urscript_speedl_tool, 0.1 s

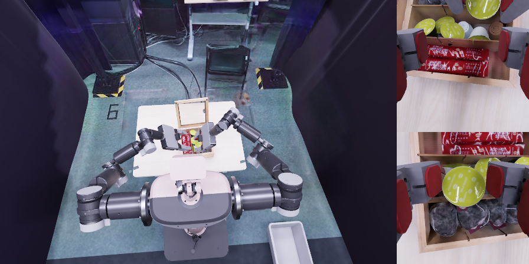R -10 1349 617, -34 93 16, -7 -19 98, 48. L -80 1318 623, 48 83 27, 24 17 -95, 91. Camera 1466, 0 88 47, 100 0 0

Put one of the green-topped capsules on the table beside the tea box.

speedl(in_tool([-0.119, 0.020, -0.114, 0.02, 0.01, -0.02]), a=5) # right
rq_move(141) # right
speedl(in_tool([0.000, 0.000, 0.000, 0.00, 0.00, 0.00]), a=5) # left
rq_move(37) # left
